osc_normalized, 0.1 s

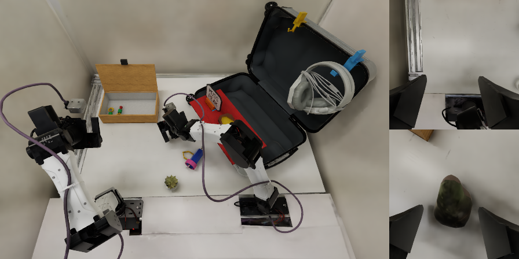R 363 85 34, 61 35 -72, 50 -87 0, 86. L 191 368 278, 67 2 -74, 3 -100 -1, 80. Camera -180 5 950, 52 -2 -86, -2 -100 2

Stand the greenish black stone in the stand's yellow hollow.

[-0.001, -0.003, 0.001, -0.007, 0.004, 0.000, -0.07, 0.000, 0.000, 0.000, 0.000, 0.000, 0.000, -0.86]
